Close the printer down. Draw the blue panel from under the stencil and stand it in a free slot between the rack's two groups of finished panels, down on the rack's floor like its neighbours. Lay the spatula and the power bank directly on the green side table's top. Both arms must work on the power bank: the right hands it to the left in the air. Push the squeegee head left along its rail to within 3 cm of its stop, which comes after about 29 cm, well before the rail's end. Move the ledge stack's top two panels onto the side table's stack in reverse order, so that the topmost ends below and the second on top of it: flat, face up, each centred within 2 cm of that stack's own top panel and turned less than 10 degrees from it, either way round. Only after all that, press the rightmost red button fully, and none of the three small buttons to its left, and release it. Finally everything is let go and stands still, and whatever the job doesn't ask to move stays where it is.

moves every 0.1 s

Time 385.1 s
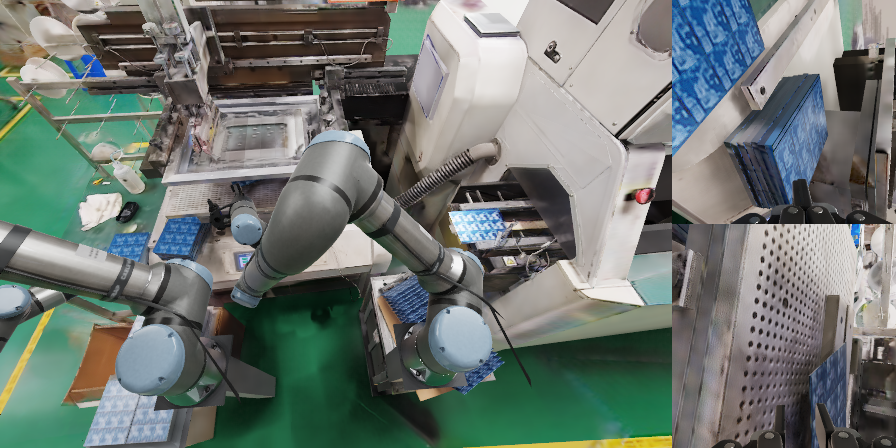C557 R418690407466549580481413545024 L325711351547544577523410538000

R495504511
R495504511
R496503510
R496503509
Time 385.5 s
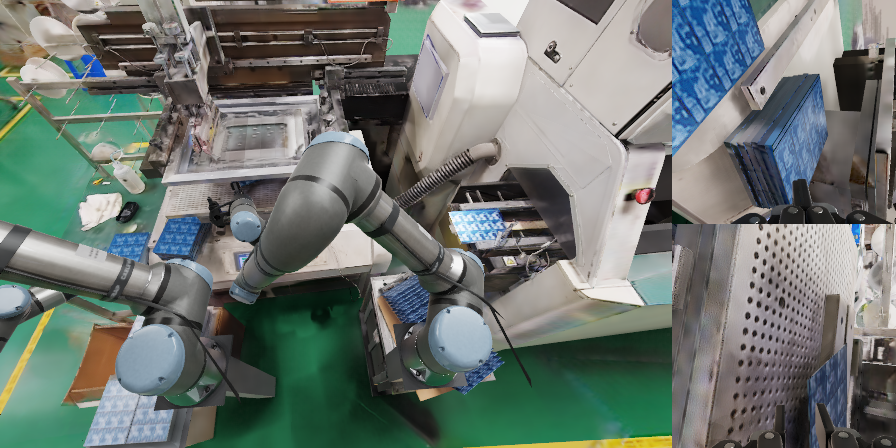C557 R417691410466549580481413545024 L325711351547544577523410538000

R497503508
R497503507
R497503506
R497502506
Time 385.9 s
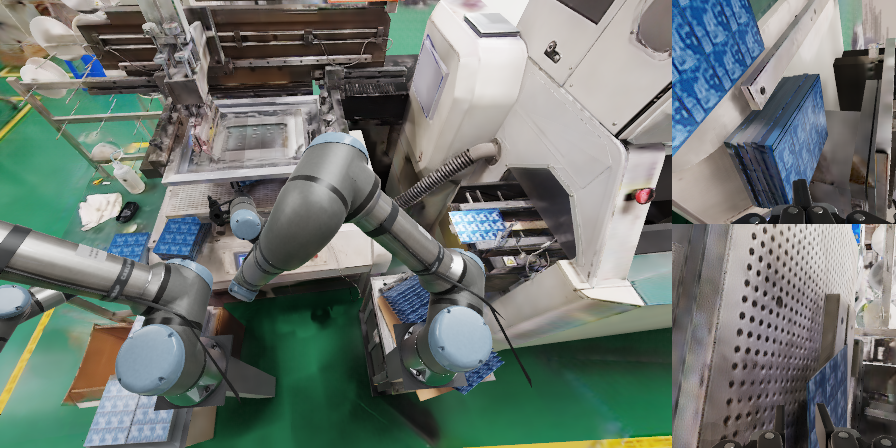C557 R416691412466549580481413545024 L325711351547544577523410538000

R498502505
R498502505
R498502504
R498502504
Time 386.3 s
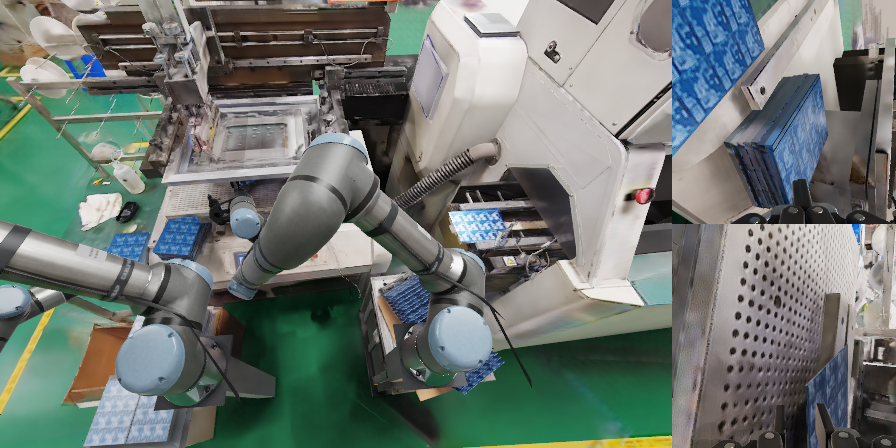C557 R415692413466549580481413545024 L325711351547544577523410538000

R498502504
R498501504
R498501503
R499501503
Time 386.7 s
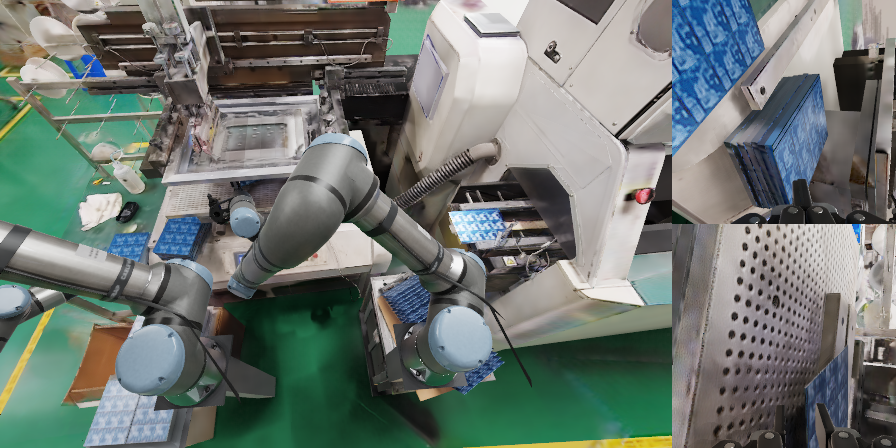C557 R415692414466549580481413545024 L325711351547544577523410538000

R499502503
R499502503
R498502504
R498501504
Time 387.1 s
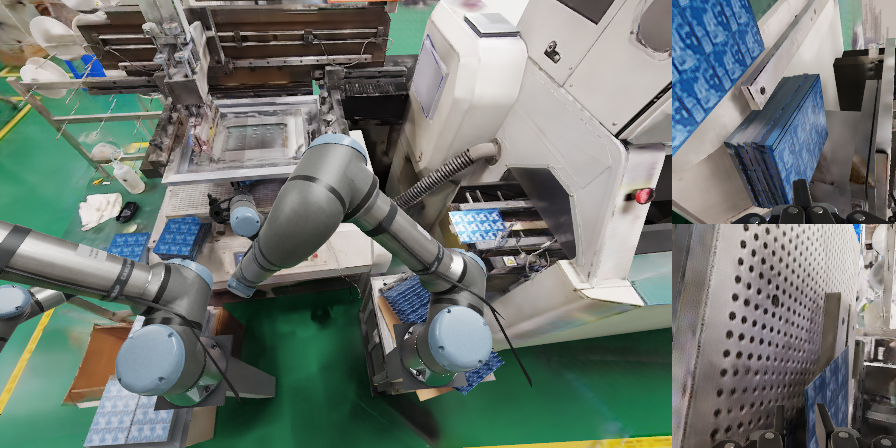C557 R415693415466549580481413545024 L325711351547544577523410538000

R498501503
hold
hold
hold
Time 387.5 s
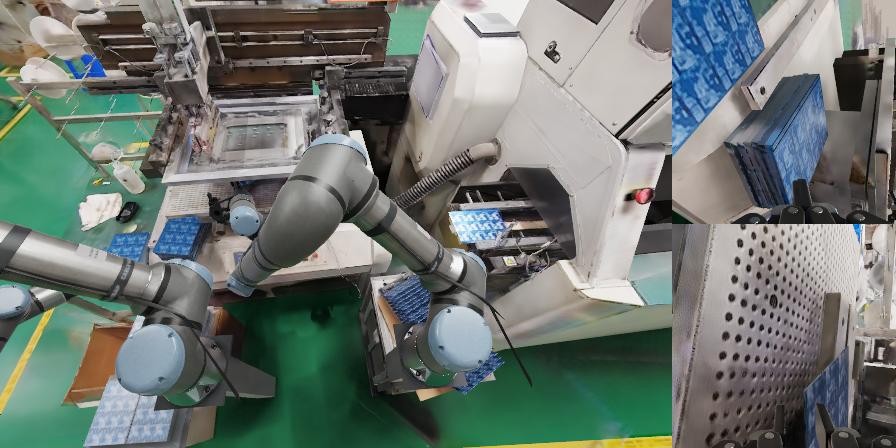C557 R414693415466549580480413545024 L325711351547544577523410538000

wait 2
R499501503
R498501507
R496501511
R495501514
R494501514
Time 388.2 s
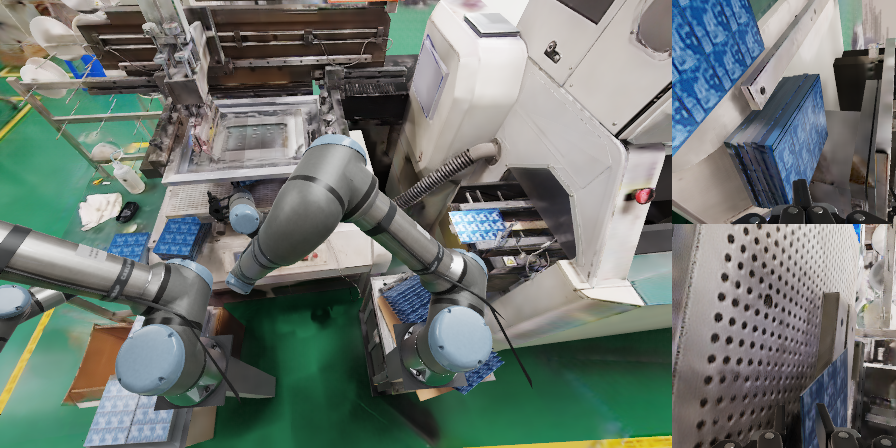C557 R414693418466549580481413545024 L325711351547544577523410538000

R494501514
R495500512
R496500510
R497499507501500500500
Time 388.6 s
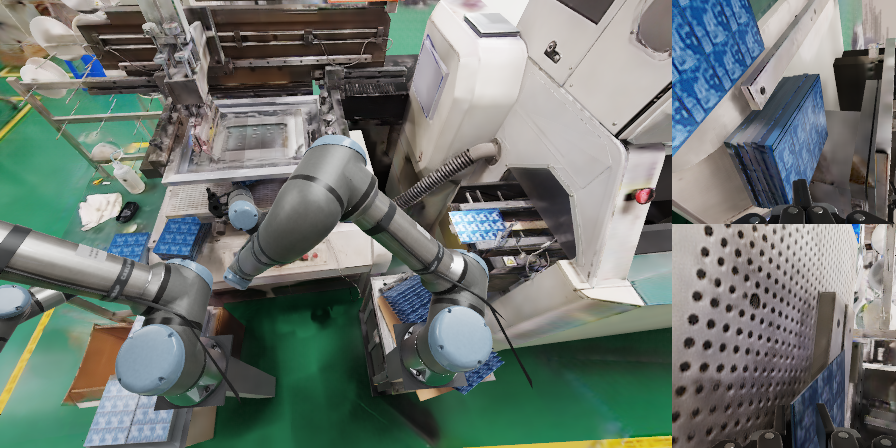C557 R412693421466549580481413545024 L325711351547544577523410538000

R498497505
R499494502504500502495
R500491501506500503495
R501487500510500505491
